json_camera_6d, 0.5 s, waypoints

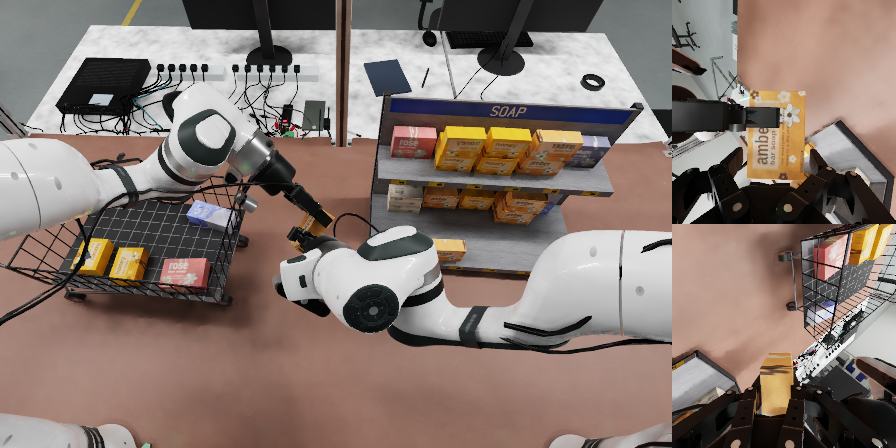R -59 31 807, -32 -21 92, -77 -51 -38, 34. L -28 -9 817, 67 64 38, -32 -21 92, 89. Camera 1011, 0 -54 -84
{"right": {"position": [-0.059, 0.031, 0.807], "rotation": [-0.550, 0.835, 0.006, -0.773, -0.506, -0.383], "gripper": 0.034}, "left": {"position": [-0.028, -0.009, 0.817], "rotation": [-0.669, 0.741, -0.065, -0.322, -0.210, 0.923], "gripper": 0.089}}

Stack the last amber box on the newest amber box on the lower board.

{"right": {"position": [-0.009, 0.033, 0.830], "rotation": [-0.636, 0.768, -0.075, -0.722, -0.627, -0.292], "gripper": 0.000}, "left": {"position": [-0.078, -0.042, 0.802], "rotation": [-0.674, 0.736, -0.061, -0.322, -0.219, 0.921], "gripper": 0.089}}
